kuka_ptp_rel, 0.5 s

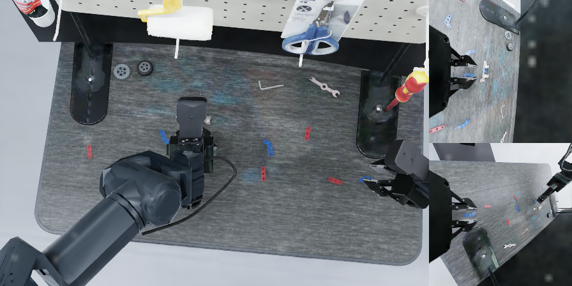R joints -57 -42 99 -52 -46 -2 41, 516 -270 50, 21 54 -82, 93 -36 0, 25. L joints -41 13 -62 -57 81 27 45, 568 84 39, 56 3 -83, 6 -100 0, 24. Camera 258 17 1245, 24 2 -97, 9 -100 0

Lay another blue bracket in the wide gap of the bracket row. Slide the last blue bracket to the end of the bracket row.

R: GRIP(25.6)
L: PTP_REL {A1 5.58, A2 -0.05, A3 8.16, A4 -3.62, A5 5.87, A6 -9.46, A7 15.24}
L: GRIP(25.8)
